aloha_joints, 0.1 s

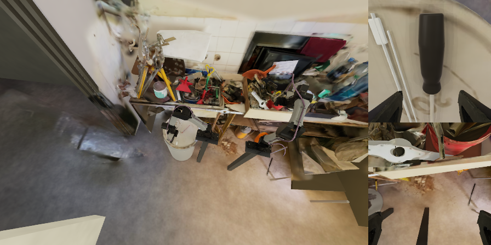R joints -13 75 91 -79 -6 -12, 277 -275 306, 46 0 -89, 0 -100 0, 90. L joints 92 137 65 -16 0 -83, -14 576 -139, 1 1 -100, 7 100 1, 54. Camera -561 309 1149, 49 13 -86, 26 -97 0
[1.613, 2.400, 1.129, -0.287, 0.005, -1.456, 0.60, -0.227, 1.313, 1.586, -1.377, -0.106, -0.203, 1.00]

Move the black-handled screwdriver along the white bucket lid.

[1.646, 2.354, 1.120, -0.306, 0.012, -1.408, 0.61, -0.227, 1.313, 1.586, -1.377, -0.106, -0.203, 1.00]
